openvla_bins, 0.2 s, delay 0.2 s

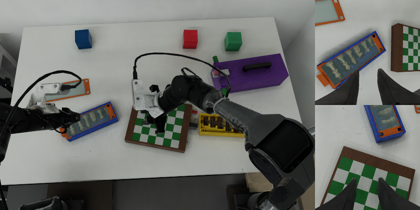R -36 38 808, -49 35 80, -11 -93 34, 29. L -248 35 760, 41 0 91, 91 -1 -41, 25. Camera 853, 0 -37 -93

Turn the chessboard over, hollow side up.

148 129 127 130 138 136 80 135 124 124 125 135 114 75
